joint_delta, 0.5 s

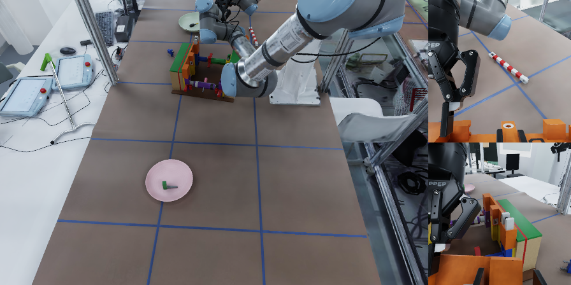R joints 40 -92 97 7 102 -337, 446 -301 205, 44 77 -46, 86 -51 -2, 60. L joints -30 -158 -61 -132 -140 29, 362 -231 206, -36 -57 -74, -85 52 1, 21. Camera 377 1112 1026, 3 -58 -82, -100 -4 0

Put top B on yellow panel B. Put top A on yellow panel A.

R515450535517514504499 L500500500500500500479
